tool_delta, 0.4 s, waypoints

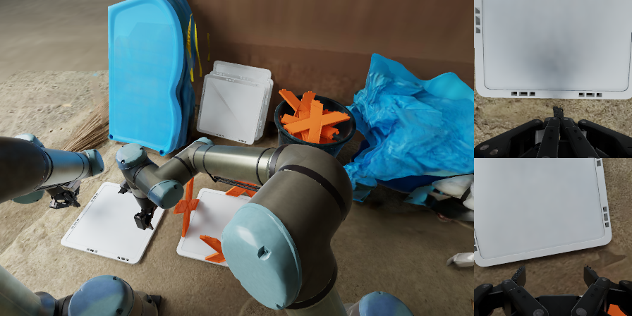R -270 792 443, 0 100 0, 39 0 92, 88. L -595 814 506, 0 100 0, -23 0 -97, 0. Camera 853, 0 74 67, 100 0 0

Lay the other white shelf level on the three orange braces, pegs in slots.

R493486535500499481501 L500500501501499499499
